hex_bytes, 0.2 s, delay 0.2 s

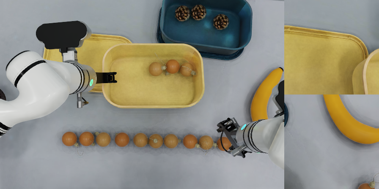R 235 771 104, -1 99 12, 55 10 -83, 44. L -58 767 248, 25 92 30, 97 -25 -2, 4. Camera 857, 4 96 26, 100 -4 0

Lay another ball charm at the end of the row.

79157C7C182E8197A64BF800800800800800800FFF
